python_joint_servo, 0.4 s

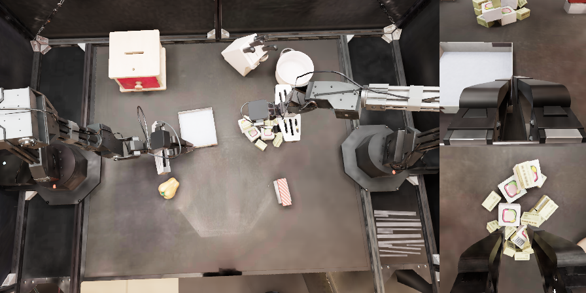R joints -18 -7 36 4 47 -26, 95 -147 97, 0 24 -97, 100 8 2, 26. L joints 10 14 66 4 -53 1, 54 96 27, 10 -90 -42, -99 -11 1, 1. Camera -146 15 917, 22 -1 -98, -4 -100 0
right.servo_j([-0.312, -0.121, 0.622, 0.076, 0.825, -0.458])
right.gripper.move(0.026)
left.servo_j([0.173, 0.242, 1.152, 0.077, -0.932, 0.012])
left.gripper.move(0.001)

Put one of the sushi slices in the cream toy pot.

right.servo_j([-0.289, -0.086, 0.603, 0.044, 0.837, -0.380])
right.gripper.move(0.042)
left.servo_j([0.172, 0.242, 1.152, 0.074, -0.931, 0.012])
left.gripper.move(0.000)
